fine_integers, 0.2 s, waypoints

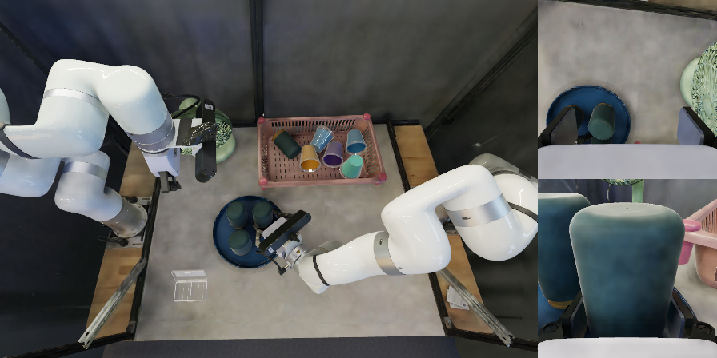R -15 74 38, 77 58 -27, 60 -80 0, 71. L 22 280 328, 7 11 -99, 99 8 8, 89. Camera -278 56 883, 43 -1 -90, -4 -100 -1
-1493,7354,3762,-21190,-7168,-16101,7100,2194,27972,32795,-21107,-22901,-2002,8880

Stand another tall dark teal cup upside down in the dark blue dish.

-1493,7352,3760,-21183,-7155,-16099,7871,2194,27972,32795,-21107,-22901,-2001,8880
